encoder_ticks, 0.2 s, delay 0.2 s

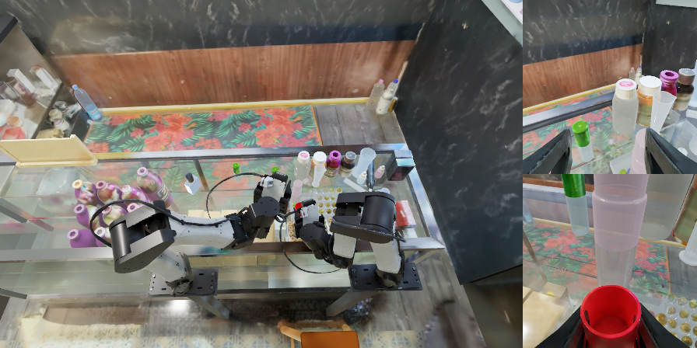R joints 68 115 14 71 49 21, 231 -72 25, 91 26 -33, 28 -96 4, 34. L joints -68 84 33 36 -45 -10, 251 2 189, 91 -38 -19, -38 -92 -1, 54. Camera -186 48 922, 54 1 -84, -2 -100 -3
2825,3357,2212,2857,2600,2285,34,1272,3006,2423,2457,1540,1933,54

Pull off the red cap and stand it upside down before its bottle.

2823,3362,2220,2866,2585,2287,0,1272,3006,2423,2455,1540,1932,55
